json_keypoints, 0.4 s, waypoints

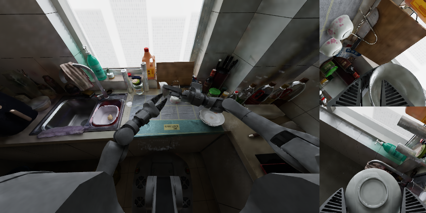R 520 -8 263, 30 95 11, 51 -6 -86, 97. L 488 2 222, 82 -56 -9, 45 56 69, 33. Base. Head 0 50. Camera 50 25 650, 64 0 -77, 1 -100 0
{"right": {"points": [484.3, -121.8, 250.0, 489.9, -4.3, 313.2, 549.8, -11.6, 212.6]}, "left": {"points": [389.4, 69.1, 232.9, 500.3, 16.7, 240.5, 476.4, -12.7, 204.0]}, "base": [0.0, 0.0, 0.000], "head": [0.000, 0.866]}

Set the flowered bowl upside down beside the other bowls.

{"right": {"points": [488.2, -139.6, 252.7, 504.1, -23.3, 298.5, 543.3, -28.1, 232.6]}, "left": {"points": [372.3, 80.0, 233.7, 483.6, 28.1, 241.8, 458.9, -2.3, 204.1]}, "head": [0.000, 0.864]}
